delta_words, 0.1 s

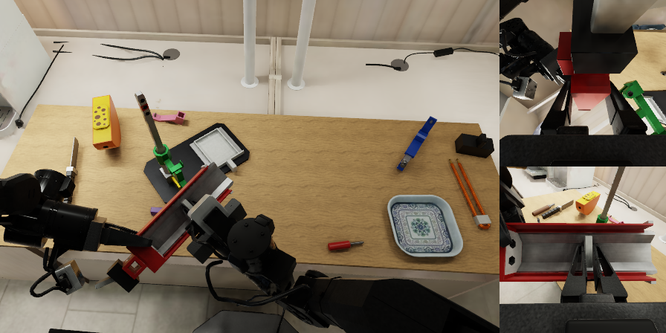R -104 537 249, -71 21 67, 66 -13 74, 8. L -181 547 194, 92 39 -6, -33 83 44, 38. Camera 774, 0 85 53, 100 0 0

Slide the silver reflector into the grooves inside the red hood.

R left 4 down 2 near 3 ccw 1 close 8 L right 1 tipaway 0 close 11
